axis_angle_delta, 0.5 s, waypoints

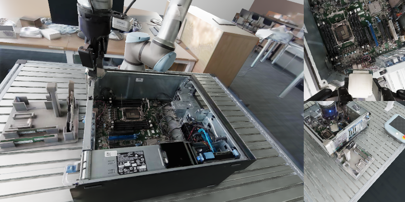R 341 -190 235, 0 0 -100, 93 -37 0, 42. Camera 774 -177 505, -70 31 -64, 22 95 22

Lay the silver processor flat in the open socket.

position: -0.7 13.6 -5.8; rotation: 0.00 0.00 1.00 22.1; gripper: 2.5
